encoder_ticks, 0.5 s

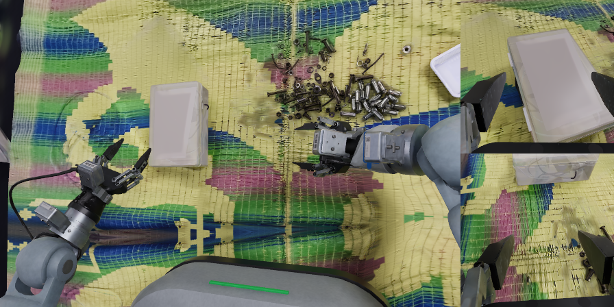R joints -64 47 2 87 7 6 -58, 314 -90 154, 6 82 -57, 100 -8 0, 65. L joints 110 -63 -38 -110 -21 8 14, 320 273 183, 78 -27 -57, -29 -96 6, 80. Camera 284 -198 850, 2 34 -94, 0 -94 -34
1318,2588,2070,3042,2126,2117,1393,65,3298,1333,1613,799,1805,2135,2212,80

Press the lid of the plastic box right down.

1318,2588,2070,3042,2126,2117,1393,66,3332,1346,1572,787,1782,2125,2234,80
